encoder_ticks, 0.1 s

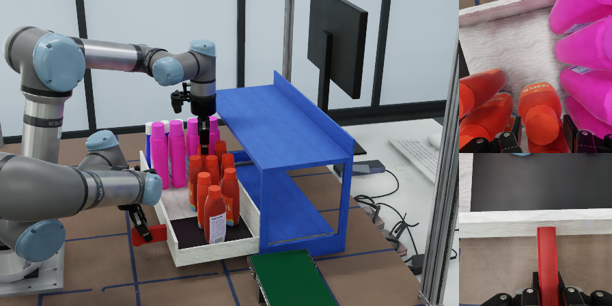R joints 150 -44 69 -127 -107 55, 358 355 66, 31 1 -95, 6 -100 0, 18. L joints -57 -104 -92 -73 91 -138, 558 579 207, 0 0 -100, 15 99 0, 47. Camera 269 -1102 1005, 19 88 -43, 98 -21 0
3756,1551,2838,605,835,2670,18,1405,862,997,1213,3082,477,47

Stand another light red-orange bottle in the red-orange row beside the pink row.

3757,1548,2838,604,835,2671,0,1403,867,1006,1198,3082,475,47
